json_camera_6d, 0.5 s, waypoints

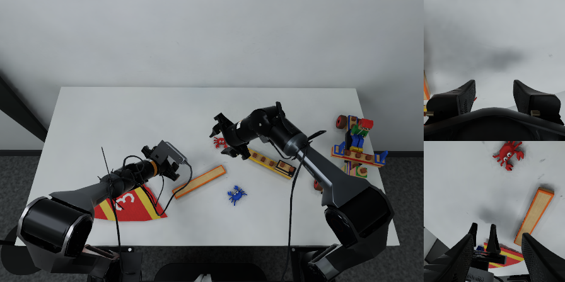R 24 4 789, -48 23 85, 57 81 10, 52. L -136 56 893, 34 -18 92, -75 -64 15, 52. Camera 884, 1 -42 -91
{"right": {"position": [0.024, 0.004, 0.789], "rotation": [0.667, -0.533, 0.520, 0.574, 0.813, 0.098], "gripper": 0.052}, "left": {"position": [-0.136, 0.056, 0.893], "rotation": [-0.569, 0.744, 0.351, -0.749, -0.645, 0.154], "gripper": 0.052}}

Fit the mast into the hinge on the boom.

{"right": {"position": [0.025, 0.048, 0.835], "rotation": [0.773, -0.383, 0.505, 0.533, 0.825, -0.189], "gripper": 0.053}, "left": {"position": [-0.138, 0.054, 0.890], "rotation": [-0.573, 0.739, 0.355, -0.748, -0.648, 0.142], "gripper": 0.052}}
